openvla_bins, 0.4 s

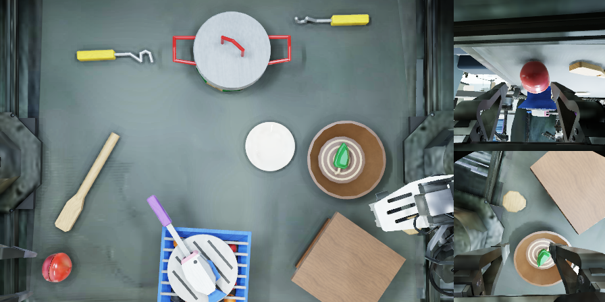R 294 82 688, 6 15 99, -96 29 1, 56. L -379 235 777, 74 12 66, 10 -99 7, 63. Camera 844, 1 -3 -100

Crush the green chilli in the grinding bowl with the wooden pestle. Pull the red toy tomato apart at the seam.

151 154 131 113 130 74 222 128 128 127 128 129 127 255
